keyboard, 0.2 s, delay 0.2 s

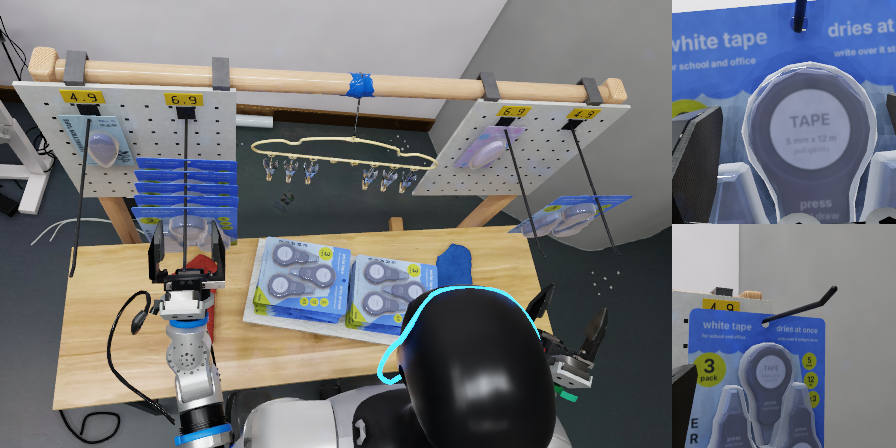R 477 619 191, 31 -58 76, 93 0 -38, 80. L -83 615 261, -7 -58 81, 100 0 9, 63. Camera 939, 17 89 42, 98 -19 0

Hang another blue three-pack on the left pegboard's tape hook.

L> s1
